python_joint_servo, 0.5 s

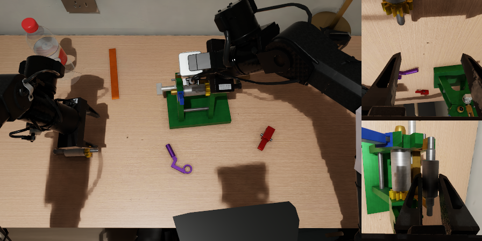R joints 35 124 -120 45 9 -61, 419 -22 157, 36 50 -79, 91 -1 41, 18. L joints -7 110 -82 48 -18 -92, 337 234 78, 5 -35 -93, 99 -11 9, 69. Camera 100 56 683, 37 -4 -93, -12 -99 0
right.servo_j([0.612, 2.158, -2.100, 0.793, 0.152, -1.058])
right.gripper.move(0.018)
left.servo_j([-0.116, 1.919, -1.433, 0.844, -0.323, -1.600])
left.gripper.move(0.069)

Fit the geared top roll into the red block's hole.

right.gripper.move(0.000)
left.servo_j([0.032, 1.910, -1.393, 0.910, -0.318, -1.465])
left.gripper.move(0.070)
